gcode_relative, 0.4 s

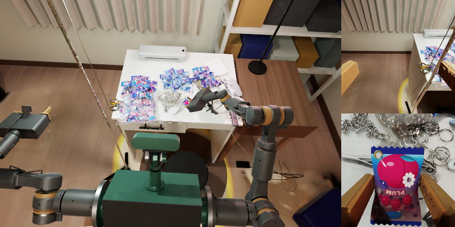R 605 -136 56, 30 51 -80, 87 -50 0, 39. L 327 500 365, 93 1 -36, 1 -100 1, 72. Camera -107 -50 1091, 52 2 -85, 6 -100 2

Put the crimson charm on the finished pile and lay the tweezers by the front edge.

T1 G91 G1 X4.5 Y14.2 Z19.3 A1.5 B-0.4 C-0.8 S26.0
